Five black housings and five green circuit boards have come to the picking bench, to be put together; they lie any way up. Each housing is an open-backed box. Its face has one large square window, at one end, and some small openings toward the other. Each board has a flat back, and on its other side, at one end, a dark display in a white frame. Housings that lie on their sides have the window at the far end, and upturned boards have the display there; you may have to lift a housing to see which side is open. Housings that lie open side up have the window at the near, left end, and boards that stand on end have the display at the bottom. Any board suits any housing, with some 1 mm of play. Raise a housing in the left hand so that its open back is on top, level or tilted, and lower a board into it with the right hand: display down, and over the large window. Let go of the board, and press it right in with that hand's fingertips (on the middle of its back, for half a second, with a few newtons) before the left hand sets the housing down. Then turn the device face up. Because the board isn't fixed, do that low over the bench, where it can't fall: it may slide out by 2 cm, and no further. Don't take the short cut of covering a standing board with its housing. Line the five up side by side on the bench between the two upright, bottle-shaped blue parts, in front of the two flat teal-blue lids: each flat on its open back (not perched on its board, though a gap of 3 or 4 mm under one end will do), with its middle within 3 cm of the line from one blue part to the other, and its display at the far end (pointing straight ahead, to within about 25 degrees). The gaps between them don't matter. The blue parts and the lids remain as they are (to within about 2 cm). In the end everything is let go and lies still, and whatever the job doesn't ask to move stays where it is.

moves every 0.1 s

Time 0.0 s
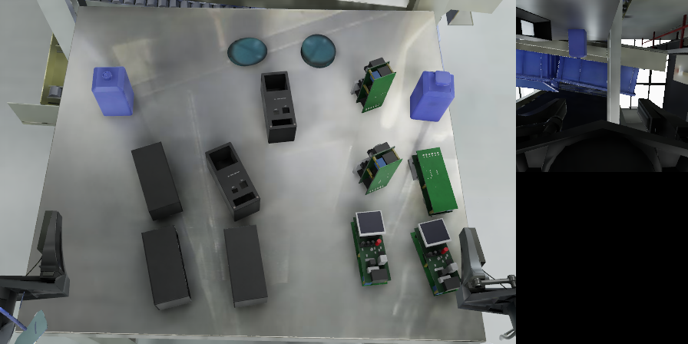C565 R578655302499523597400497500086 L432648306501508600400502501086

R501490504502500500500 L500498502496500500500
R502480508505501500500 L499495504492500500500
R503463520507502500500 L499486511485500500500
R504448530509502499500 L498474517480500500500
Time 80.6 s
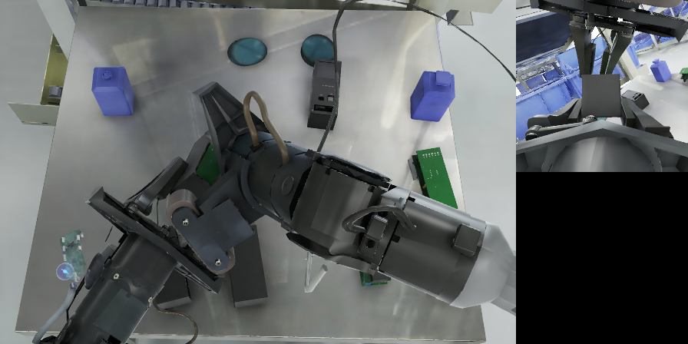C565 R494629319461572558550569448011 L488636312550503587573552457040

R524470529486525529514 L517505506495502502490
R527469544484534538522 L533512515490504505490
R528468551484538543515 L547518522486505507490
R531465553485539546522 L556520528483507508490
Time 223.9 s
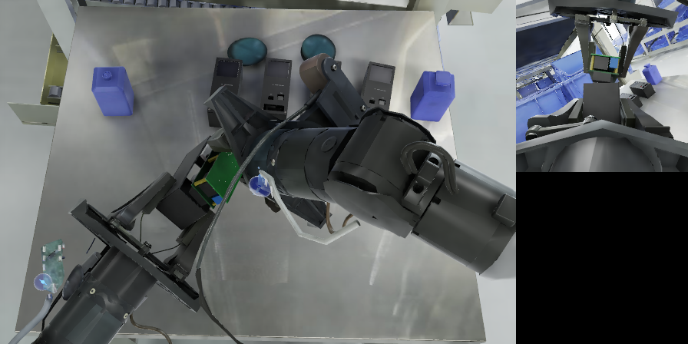C565 R496630315455580540438440550034 L485636307556500583570553452040

R499511501494493485490
R498511501494493486490
R499510501495495488490
R499511501496496491490
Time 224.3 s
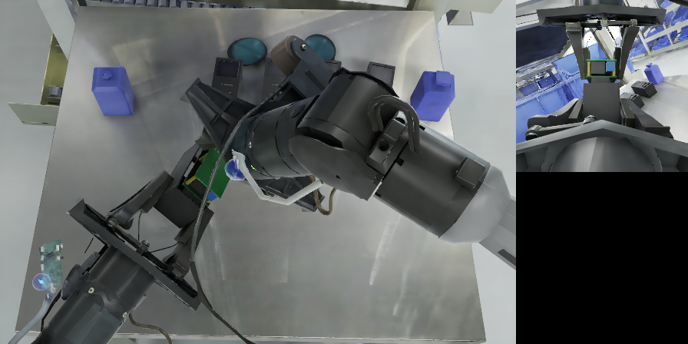C565 R494631316460586533429448548034 L484636308555500583571552453040

R499511501496497493490
R500510500497498494490
R500510500498499496490
R499510499498500497490 L502500499
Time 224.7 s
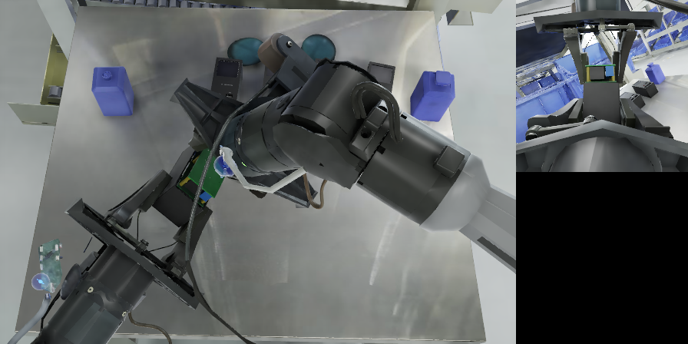C565 R492632317461587530427451547034 L484636308555500584572552453040

R500509499 L502500499
R498510499498500499490 L502500499
R497510498498500501490 L502500499
R498510498497499502490 L502500498
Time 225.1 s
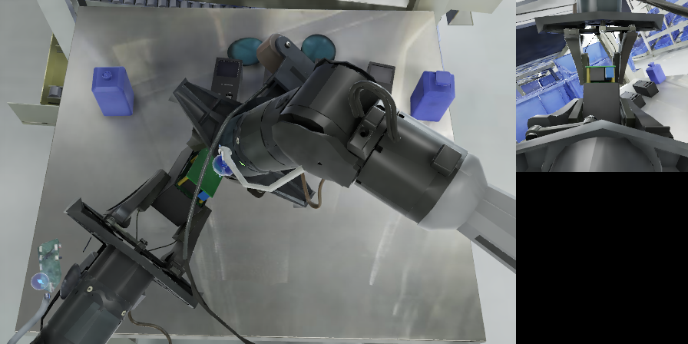C565 R491633317460587530427450547034 L483637308554500584572551454040

R499510498497499502490 L502500498
R501508497 L504498498
R501507497 L504498498
R502505498 L503499498
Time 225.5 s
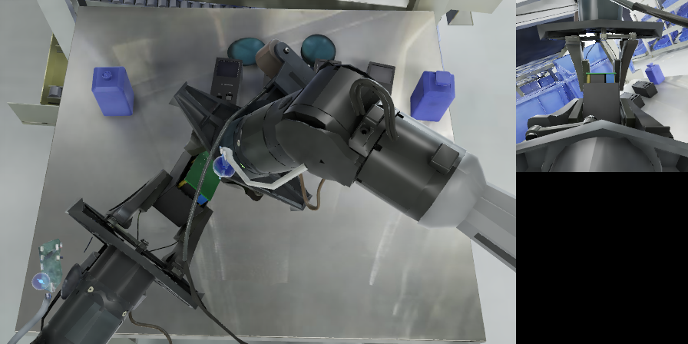C565 R491634316458586527428449548034 L484636308555500584572552453040

R503504499
R503503499
R502503500
R501503500
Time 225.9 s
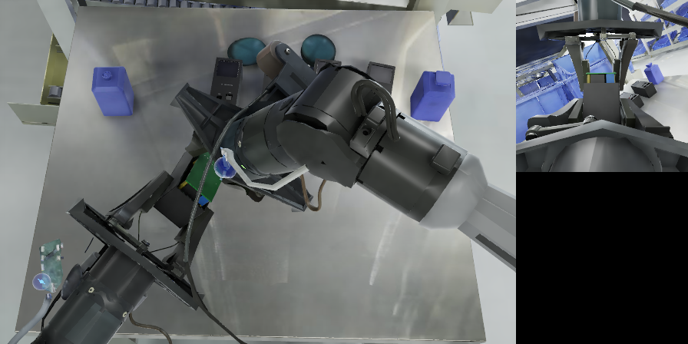C565 R491635316458586527428450548034 L484637308555500583571552453040

R501502500
R501502500
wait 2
R501501500500500499515
R500501500500500499515
R500501500500500499513
L498499502
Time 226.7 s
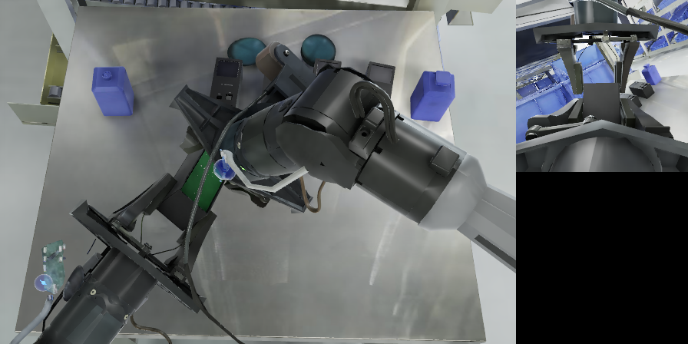C565 R491635316458586527428450547047 L485637307557500582570552452040

L497500503
L497500503
R505497501 L497500502
R509494501 L498500502
R513488502 L498500502
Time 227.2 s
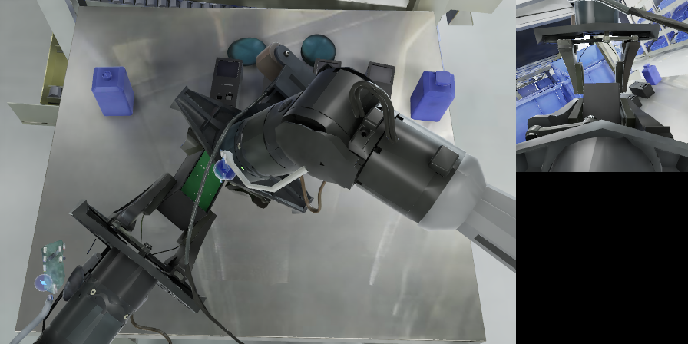C565 R491635316459587527427451548047 L485637307556500583570552452040

R516482504 L498500501
R514482504500500501460
R509486501500500501460
R505492499500500501467
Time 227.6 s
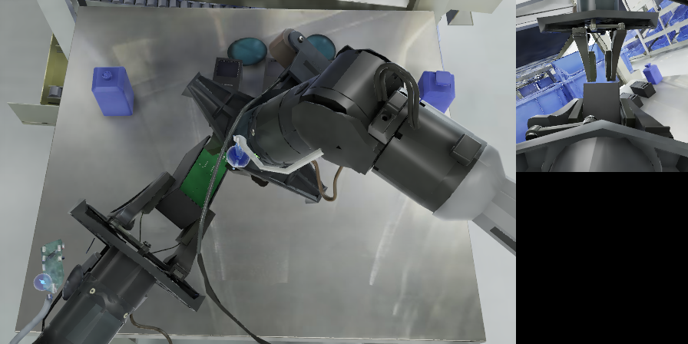C565 R494632317459587527427451548007 L484637308556500583571552452040

R504494499500500501487
R503494499
R503494499
R503495499
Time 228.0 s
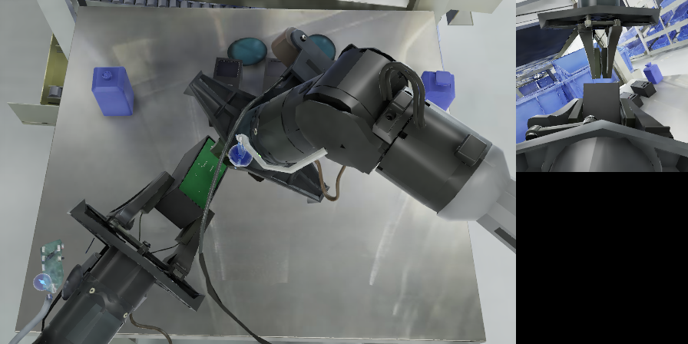C565 R495631317459587527427451548000 L484637308556500583571552452040

R497494502503502505500
R492493506505504510500
R487496506506507515500
R484499505506509518500
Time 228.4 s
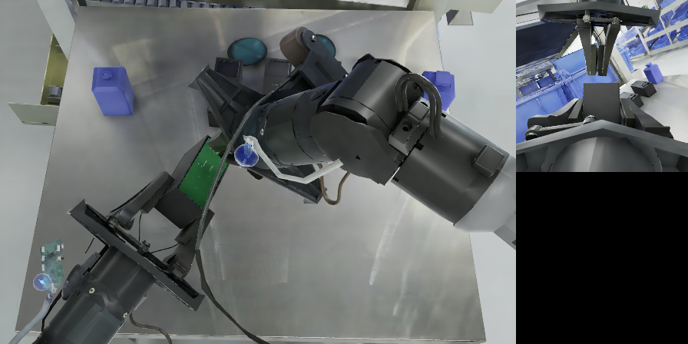C565 R493629318452581533435442549000 L484637308555500583571552453040

R485504501504507514500
R487506498503505509500
R491505498502502505500
R493505499502501503500
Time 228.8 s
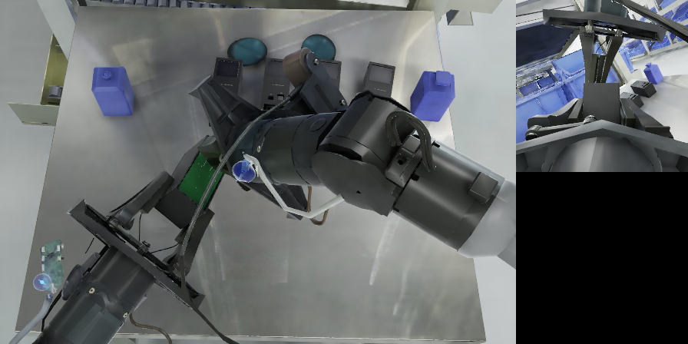C565 R491632317447576537443436551000 L484637308556500583571552453040

R493505499
R492505499502500501500
R491506498
R491507498501500500500
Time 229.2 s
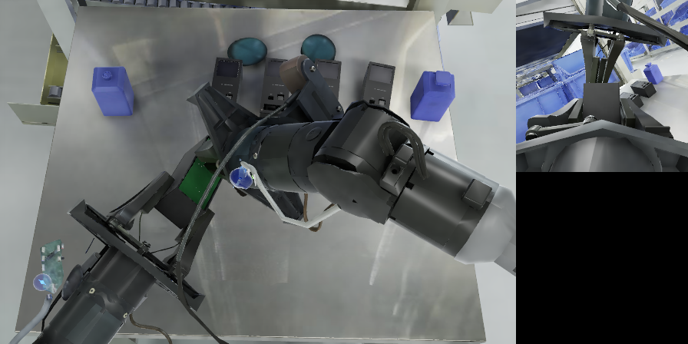C565 R490633317447576537443435551000 L484637308556500583571552453040

R492507499
R494506501
R494506501
R494506501
R494506501
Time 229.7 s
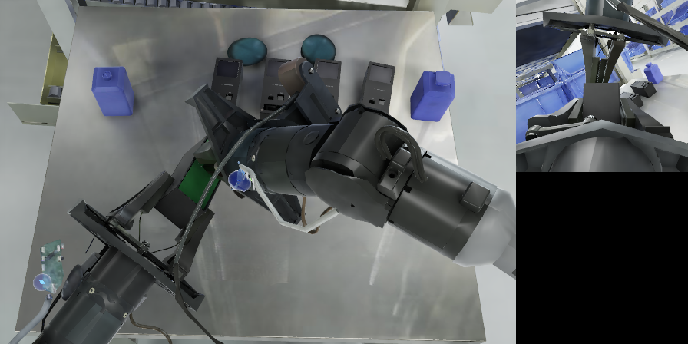C565 R490633316447576538444435551000 L484637308555500583571552453040

R494506501
R495506501
R496505500
R497504500 L501498500
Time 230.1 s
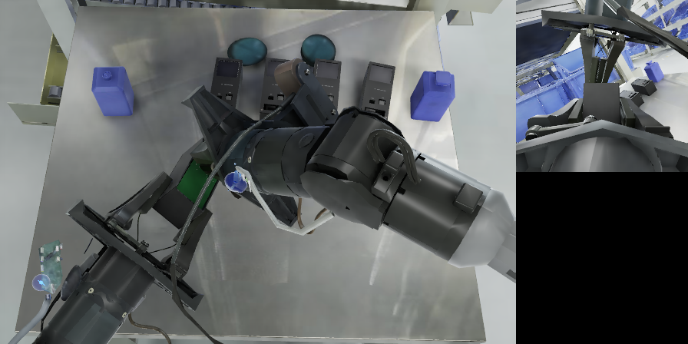C565 R489634317447575539444435551000 L483637308555501584571552453040

R498503500 L502497500
R499502499 L502497499
R499502499 L503497499
R500502499 L503497499
R500502499 L503497499
L502497499
L502497499
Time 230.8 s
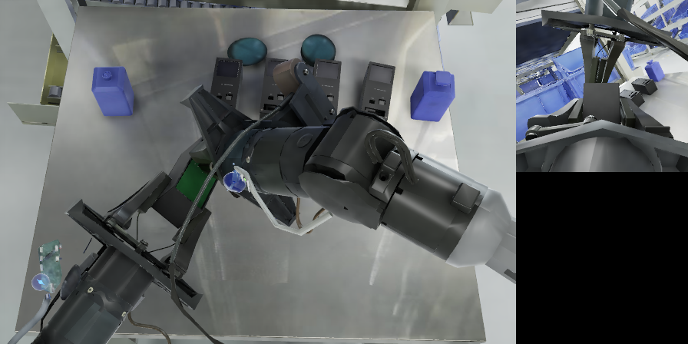C565 R489634317447575539444434550000 L483637308554501584571552453040

L502497499
L502498499
L502498499
R504498498499500499500 L502498499
R509494497498500499500 L502498499
R519486500500499498514 L503502503499500502490
